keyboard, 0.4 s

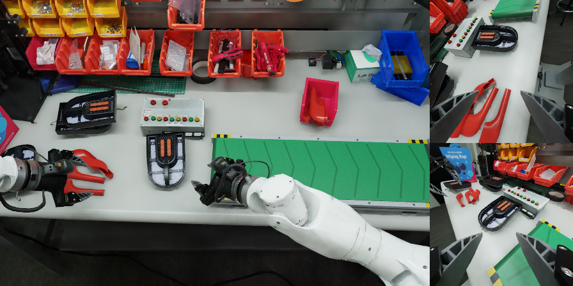R -62 866 480, -64 53 55, 65 0 76, 61. L -380 873 477, 48 80 35, 25 25 -93, 75. Camera 965, -3 83 56, 100 4 0

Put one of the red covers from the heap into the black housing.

R> x1 L> a23 s10 e9 j2
